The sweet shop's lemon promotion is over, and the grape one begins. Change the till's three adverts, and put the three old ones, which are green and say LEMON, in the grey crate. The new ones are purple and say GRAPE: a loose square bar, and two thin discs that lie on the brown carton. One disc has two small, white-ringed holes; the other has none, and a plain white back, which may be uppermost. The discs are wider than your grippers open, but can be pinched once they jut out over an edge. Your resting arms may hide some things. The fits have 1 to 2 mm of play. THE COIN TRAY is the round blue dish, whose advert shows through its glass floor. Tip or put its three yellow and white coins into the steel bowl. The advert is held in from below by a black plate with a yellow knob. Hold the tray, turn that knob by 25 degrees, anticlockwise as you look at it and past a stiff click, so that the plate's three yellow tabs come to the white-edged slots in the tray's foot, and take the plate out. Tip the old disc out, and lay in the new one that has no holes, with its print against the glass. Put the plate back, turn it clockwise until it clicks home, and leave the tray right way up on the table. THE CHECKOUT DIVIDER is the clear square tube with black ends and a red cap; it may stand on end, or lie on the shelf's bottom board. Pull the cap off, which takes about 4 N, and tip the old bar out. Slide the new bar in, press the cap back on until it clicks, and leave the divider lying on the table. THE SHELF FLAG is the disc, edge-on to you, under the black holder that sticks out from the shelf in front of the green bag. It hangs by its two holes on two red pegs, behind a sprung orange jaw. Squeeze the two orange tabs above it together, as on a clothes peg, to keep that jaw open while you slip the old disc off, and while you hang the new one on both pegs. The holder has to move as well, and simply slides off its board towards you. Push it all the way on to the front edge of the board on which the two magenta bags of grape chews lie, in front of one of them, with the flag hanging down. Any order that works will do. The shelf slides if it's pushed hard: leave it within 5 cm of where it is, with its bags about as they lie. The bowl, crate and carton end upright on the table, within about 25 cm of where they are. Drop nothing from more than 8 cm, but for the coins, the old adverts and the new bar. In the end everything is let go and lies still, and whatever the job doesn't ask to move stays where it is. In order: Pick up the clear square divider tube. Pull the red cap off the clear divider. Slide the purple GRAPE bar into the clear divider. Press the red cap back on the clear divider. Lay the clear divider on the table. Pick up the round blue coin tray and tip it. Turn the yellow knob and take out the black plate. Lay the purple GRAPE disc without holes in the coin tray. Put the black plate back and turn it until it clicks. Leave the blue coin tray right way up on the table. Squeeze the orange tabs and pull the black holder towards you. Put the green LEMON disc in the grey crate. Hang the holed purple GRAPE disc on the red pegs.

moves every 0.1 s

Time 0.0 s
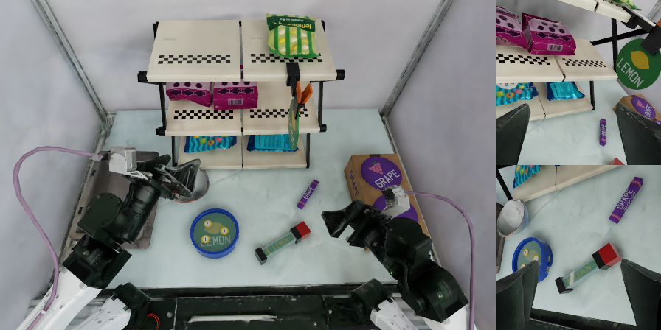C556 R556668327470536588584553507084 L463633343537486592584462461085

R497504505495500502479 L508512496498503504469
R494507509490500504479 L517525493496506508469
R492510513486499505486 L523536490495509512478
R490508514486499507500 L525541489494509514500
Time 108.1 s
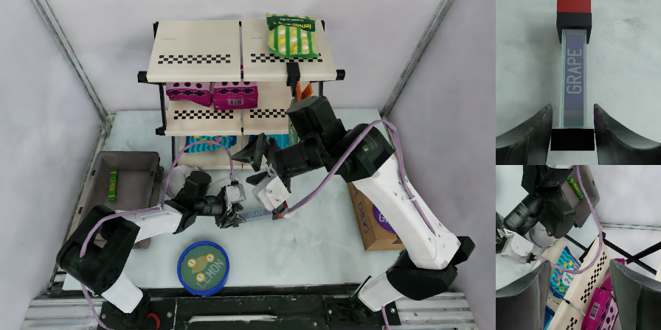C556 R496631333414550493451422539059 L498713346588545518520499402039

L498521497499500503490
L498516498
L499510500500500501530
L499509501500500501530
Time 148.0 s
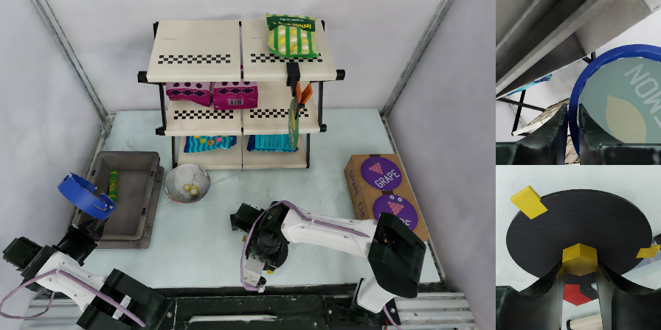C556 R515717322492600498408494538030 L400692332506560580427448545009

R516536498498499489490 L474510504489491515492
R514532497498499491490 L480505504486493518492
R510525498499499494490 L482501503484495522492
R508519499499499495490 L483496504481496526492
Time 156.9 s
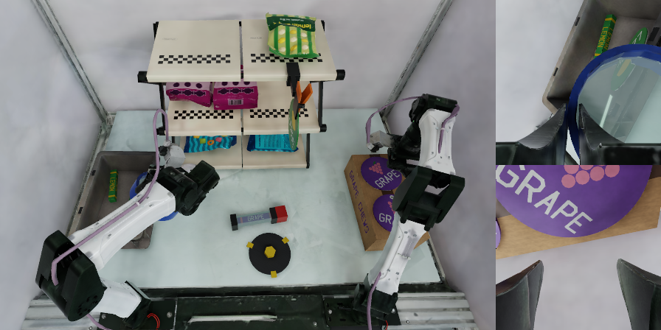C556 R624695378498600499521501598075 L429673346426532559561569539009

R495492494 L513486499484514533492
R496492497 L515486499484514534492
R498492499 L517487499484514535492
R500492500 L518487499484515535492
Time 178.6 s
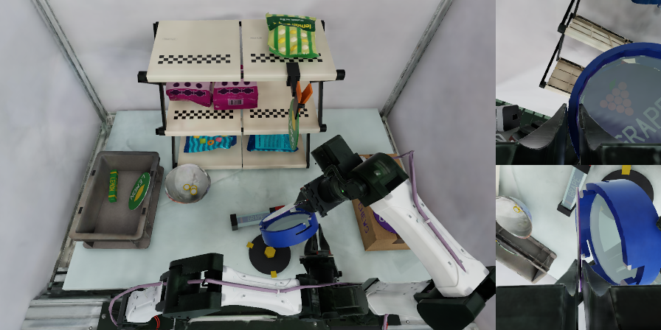C556 R533666333480591535548540422003 L545680322515519597408538507010

R499490504509498501497
R500490504508499501497
R500491506507499500497
R500494505505500500497
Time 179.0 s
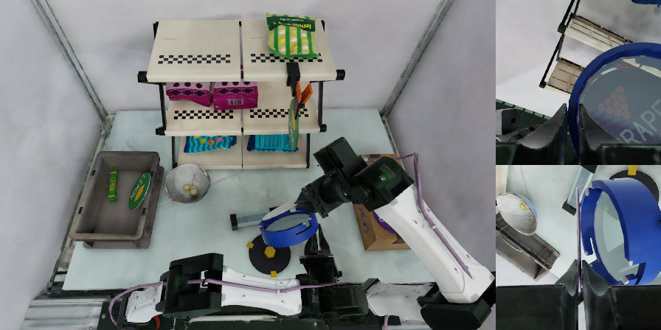C556 R533664333479589539548545425003 L545680322515519597408538507010

R500497504503499499497
R500498503
hold
hold
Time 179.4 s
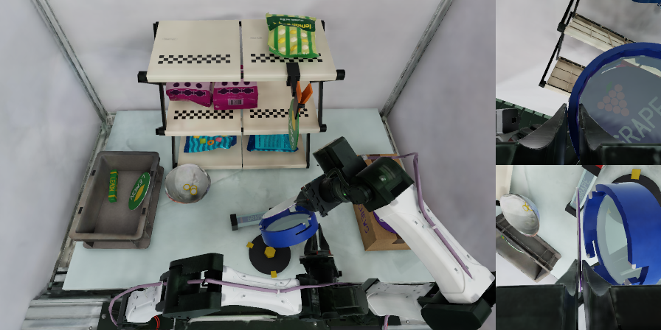C556 R532663334479589542549546426003 L545680322515519597408538507010

hold
hold
R501502492499499499497
R502504485499497498497
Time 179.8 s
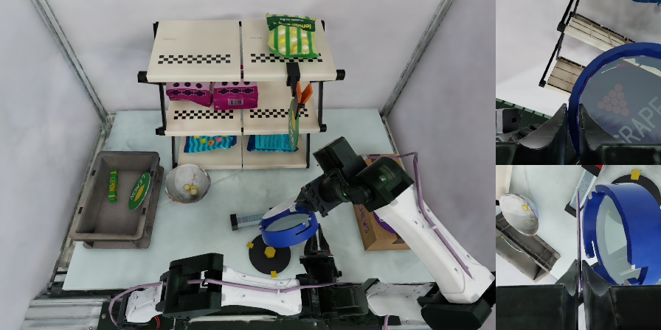C556 R532664334479589542550546427003 L545680322515518597408538507010

R503508482499497498497
R505512481498498498497
R504516487498500498497
R501516492498501498497
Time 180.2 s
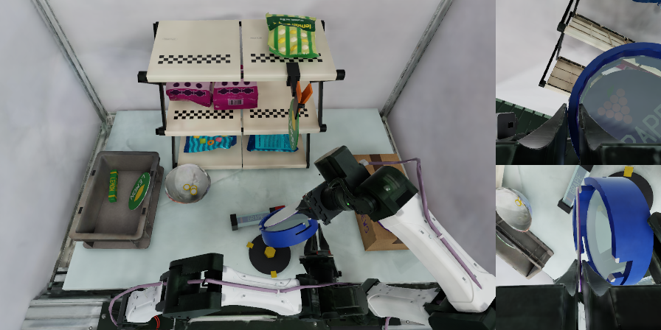C556 R533665329479588541553546429003 L545680322515518597408538507010

R499513496
R498508499
R499505500499502500514
R500505500499502500514
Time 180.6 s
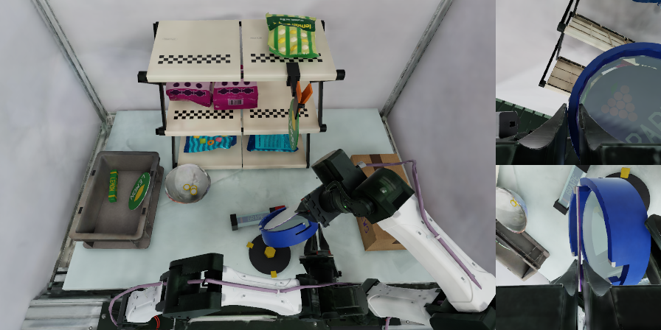C556 R533667329479589541554546429009 L545680322515518597408538507010

R500505499498502500513
R500505498
R500505498
R500504498
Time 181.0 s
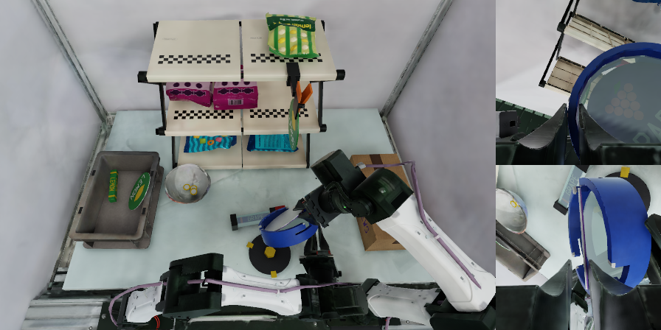C556 R533667329479589541553545429016 L545680322515518597408538507010

R501503499
hold
hold
R503491495
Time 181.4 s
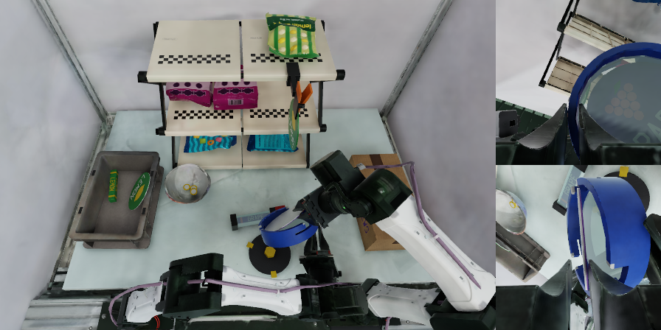C556 R533668329480589540553545428016 L545680322515518597408538507010

R505482491
R506475488
R507470486
R507478488
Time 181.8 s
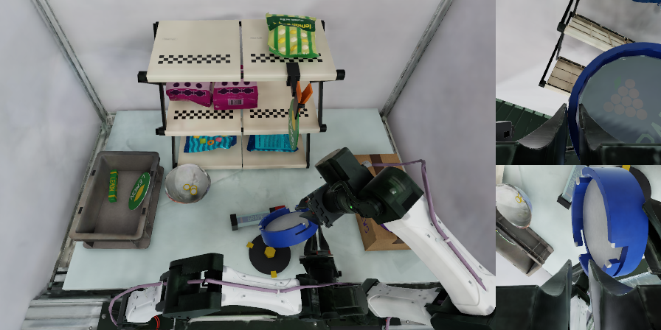C556 R533661327478588542552547429016 L545680322515518597408538507010

R507486489
R506493492498500498500
R504496495
R502497497
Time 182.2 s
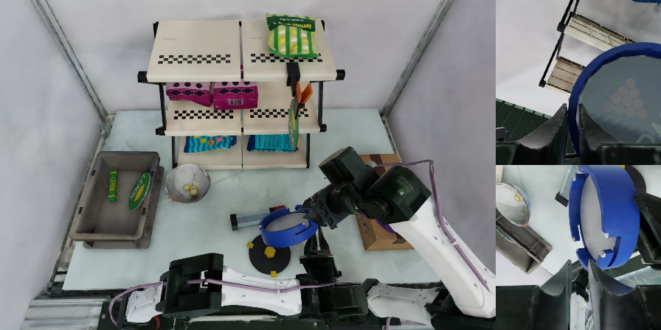C556 R535659325479589541552546428016 L545680322515518597408538507010

R502497498
R501497498
R501497498
R501497499
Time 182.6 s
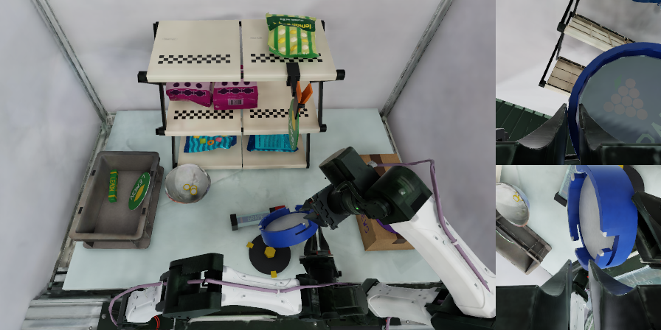C556 R535659325479589541552545428016 L545680322515518597408538507010

R501498499
hold
hold
hold
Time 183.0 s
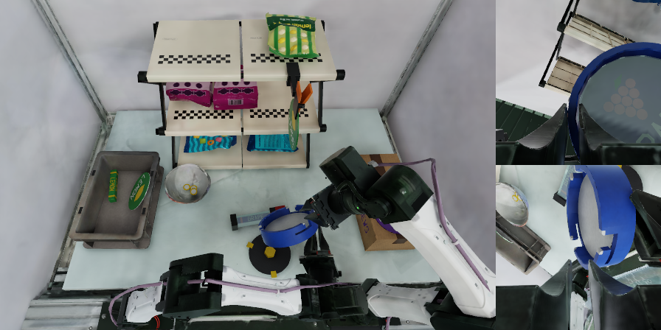C556 R535659324480589540553545428016 L545680322515518597408538507010

hold
hold
L485501500500500505491
L470501500500500510491
L459501500499501513491
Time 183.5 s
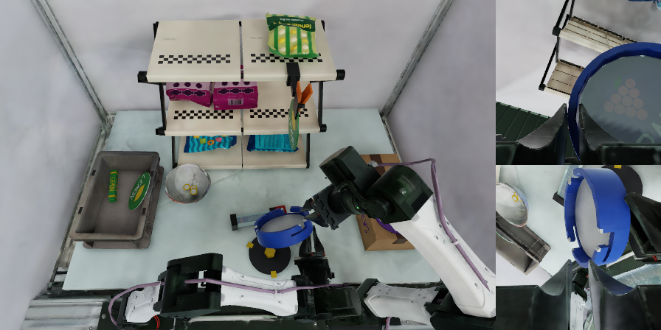C556 R535659324480589540553545428016 L540684322513520597405530507010

L454492500499501513491
L454487500499500511491
L456490500499501512491
R495514501500498496539 L457497499499501514491
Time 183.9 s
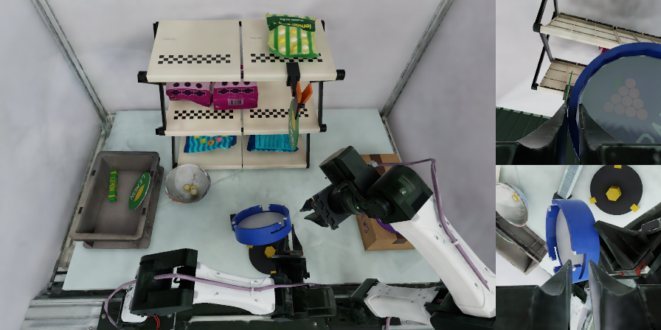C556 R535659324480589540553545428022 L526681322510521597402518506010

R491528500499495491539 L456501499498501515491
R487542500499492487527 L457502499498501516491
R489539502499494489500 L468501499498501512491
R490540505500495489500 L467501499498501512491
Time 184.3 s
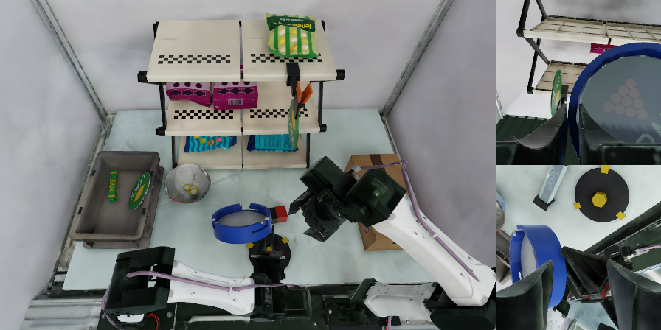C556 R532668323487592537562537431055 L514681322507523597400504507010

R490539506501494490500 L466503499498501513491
R488546504501492487500 L459505499498501515491
R489539504500493489500 L467504499497501513491
R489539504501493489500 L467504499497500513491
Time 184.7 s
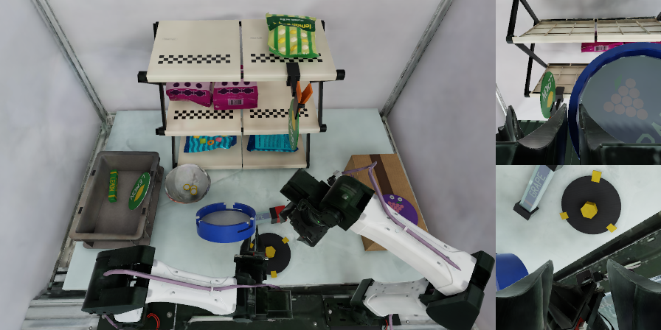C556 R529679323495593536570529435055 L504681321505524597400493507010

R490539505501493489500 L465505499497500514491
R490547502501491486500 L457508499497500517491
R492539502500493488500 L464507499497500515491
R492540502501492488500 L464505499497500515491
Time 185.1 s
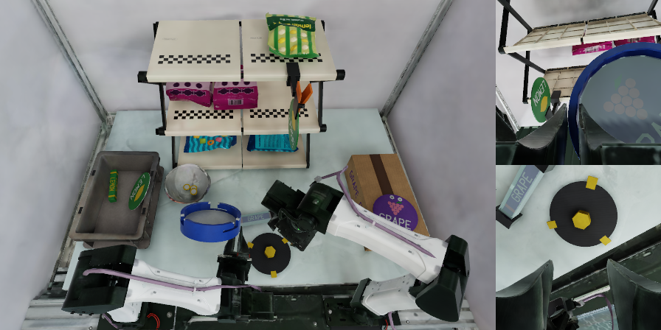C556 R525691323503594535578520440055 L493681321503525597402483507010

R492540503501492488500 L463506499498501516491
R492546501501491487500 L458508499498501518491
R494541501500493488500 L464507500498500516491
R496536501500494489500 L470505500498500515491
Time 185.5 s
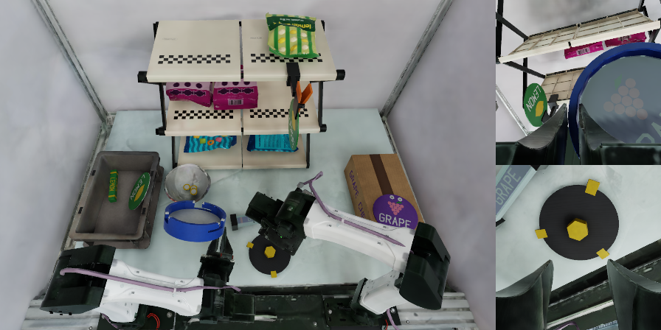C556 R522702323511593535584511446055 L483681320501526597404472508010

R498528502501494491500 L474506499498500514491
R499527500501494491500 L474508499497500514491
R501526499500495491500 L476506499497499513491
R503523498500495492500 L479506500498499512491
